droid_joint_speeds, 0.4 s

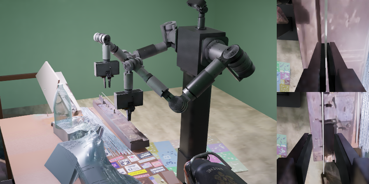R joints 166 -91 -110 -60 26 131 -68, 539 -192 175, 1 1 -100, 100 5 1, 21. L joints -135 -97 137 -86 -32 120 -152, 516 174 101, 0 0 -100, 100 6 0, 2. Camera 1031 1739 857, -32 -88 -34, -94 34 0

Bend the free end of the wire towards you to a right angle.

[-0.01, -0.06, 0.11, 0.06, -0.22, 0.01, -0.15, 0.76, 0.02, -0.03, -0.04, 0.02, 0.08, 0.01, 0.04, 1.00]
